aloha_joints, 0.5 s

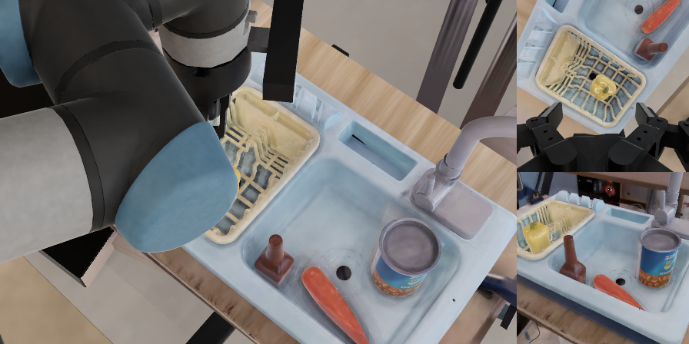R joints -200 -110 128 -109 -90 37, 357 16 196, 1 0 -100, -84 -55 -1, 85. Camera 100 -256 813, 35 30 -89, 64 -77 0
[-3.487, -1.913, 2.233, -1.894, -1.564, 0.644, 1.00]

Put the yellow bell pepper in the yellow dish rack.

[-3.487, -1.916, 2.228, -1.892, -1.566, 0.645, 1.00]
